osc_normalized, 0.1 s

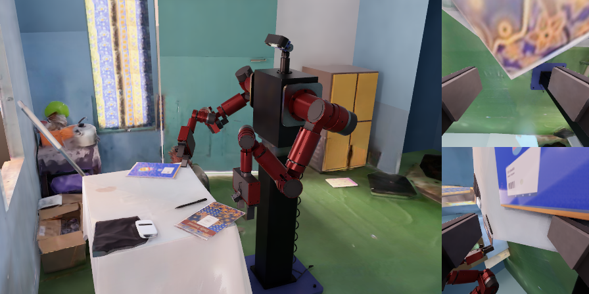R 490 -62 48, 43 68 -59, -31 -49 -81, 78. L 376 437 16, 0 0 -100, 1 -100 0, 78. Camera 901 1617 740, -32 -88 -34, -94 34 0

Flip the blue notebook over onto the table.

[0.032, -0.029, 0.001, -0.004, -0.005, 0.000, -1.00, 0.000, 0.000, 0.000, 0.000, 0.000, 0.000, -0.99]
